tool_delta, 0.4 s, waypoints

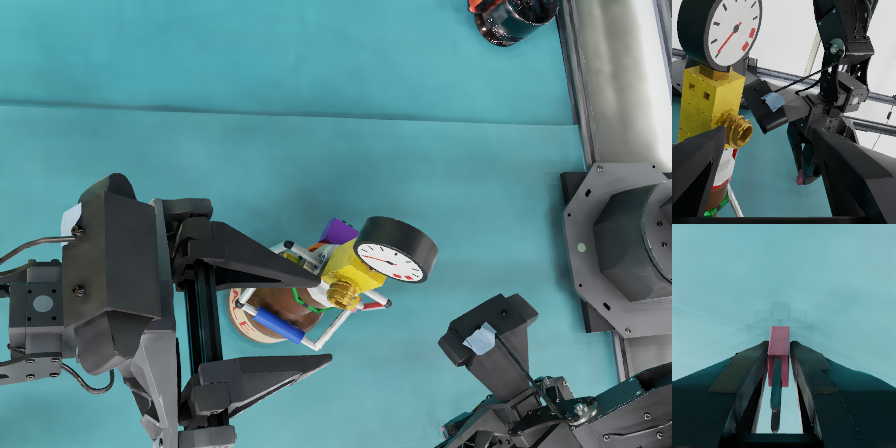R 396 669 -29, 0 100 -2, 89 1 46, 9. L 165 456 53, 100 -1 8, 7 -23 -97, 46. Camera 696, 36 90 23, 93 -37 0

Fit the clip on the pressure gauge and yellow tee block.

R482445487541497441491 L421539488501500466488
